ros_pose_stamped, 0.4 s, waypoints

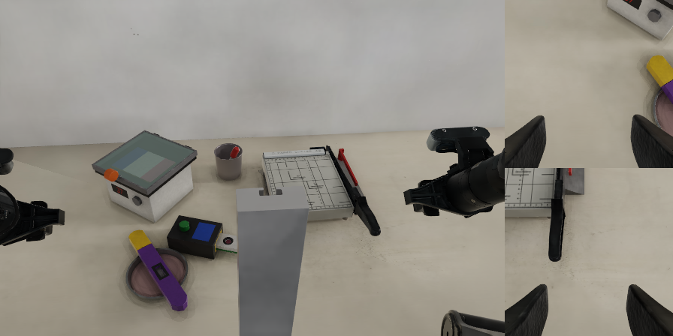R 216 -323 159, 58 1 -82, 0 -100 -1, 55. L 214 331 162, 58 2 -81, 2 -100 -1, 59. Camera -227 20 603, 78 -7 -62, -9 -100 0
right_pose: {position: {x: 0.2156, y: -0.3230, z: 0.1595}, orientation: {x: -0.953, y: 0.002, z: -0.303, w: 0.007}}
right_gripper: {position: 0.0555}
left_pose: {position: {x: 0.2137, y: 0.3306, z: 0.1623}, orientation: {x: -0.952, y: -0.008, z: -0.305, w: 0.005}}
left_gripper: {position: 0.0594}

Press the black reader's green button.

right_pose: {position: {x: 0.2149, y: -0.3238, z: 0.1588}, orientation: {x: -0.954, y: -0.001, z: -0.301, w: 0.005}}
right_gripper: {position: 0.0557}
left_pose: {position: {x: 0.2128, y: 0.3291, z: 0.1580}, orientation: {x: -0.954, y: -0.006, z: -0.301, w: 0.002}}
left_gripper: {position: 0.0601}
